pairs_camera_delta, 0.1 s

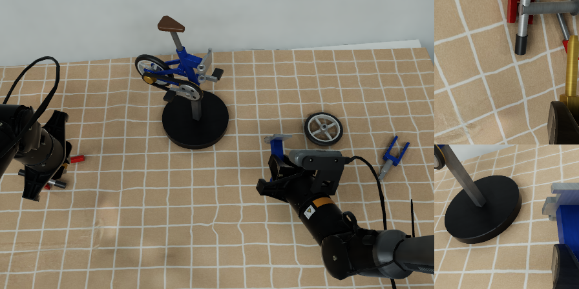R 111 31 760, -32 -53 79, 92 3 40, 18. L -272 34 742, -4 25 97, 25 -94 25, 13. Camera 776, 0 -48 -88

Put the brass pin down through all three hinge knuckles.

R: position x=-37 y=-31 z=-28 rotation rx=-1.0 ry=-22.5 rz=+11.5 grip=-18 | L: position x=+65 y=-47 z=-26 rotation rx=+5.3 ry=+12.2 rz=-19.0 grip=-13
